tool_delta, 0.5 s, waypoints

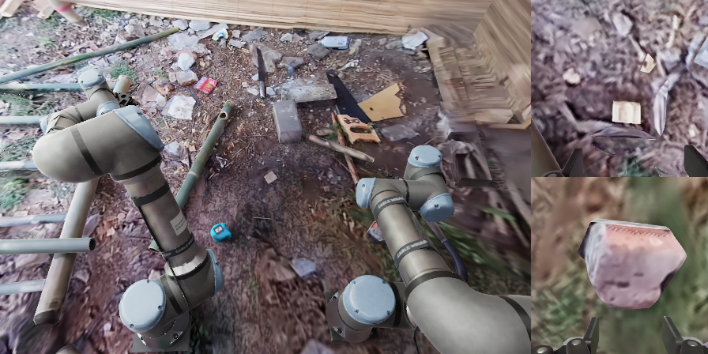R 462 943 468, 14 98 -14, 51 5 86, 58. L -545 966 846, 0 100 5, 91 2 -42, 87. Camera 1070, 1 82 57, 100 -1 0

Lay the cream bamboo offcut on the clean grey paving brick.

R500500500500500500499 L513495577499493507500
